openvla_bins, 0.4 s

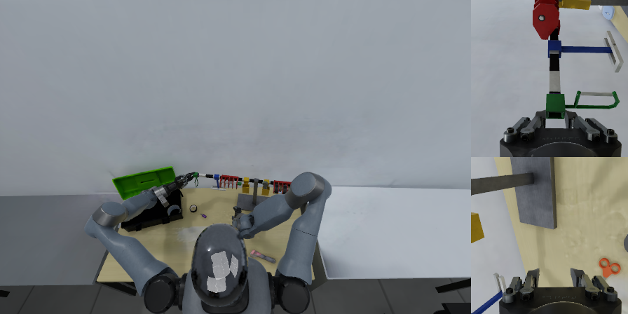R -13 330 1174, -24 5 97, -16 98 -9, 46. L -261 110 1222, 80 -46 39, 3 68 74, 27. Camera 1242, -3 -68 -74

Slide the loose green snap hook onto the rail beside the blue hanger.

128 128 128 128 128 128 117 138 128 127 128 128 128 0
